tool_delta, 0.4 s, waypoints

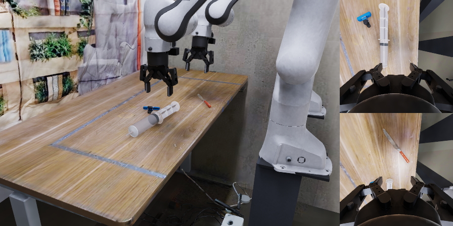R 126 347 1345, -10 98 -18, 87 0 -49, 85. L -41 347 1025, 1 100 0, 87 -1 -48, 85. Camera 522, 0 39 92, 100 0 0

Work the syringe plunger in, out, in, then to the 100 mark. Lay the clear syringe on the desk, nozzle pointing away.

R419453595502484507500 L483426569501499507500
